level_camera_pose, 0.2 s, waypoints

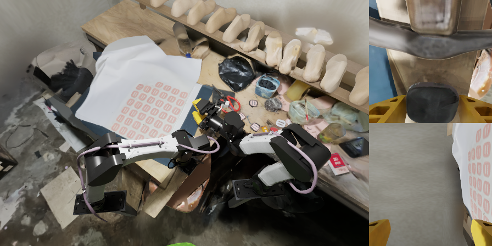R 37 685 450, -74 3 67, 2 100 -2, 74. L -13 828 248, 1 100 1, 78 0 -62, 45. Camera 864, -1 87 49, 100 1 0
R509671362426503567502600498074 L497707312501600501578500438045

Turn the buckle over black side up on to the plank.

R509671362426502567502600499075 L495710310499600499578500438039
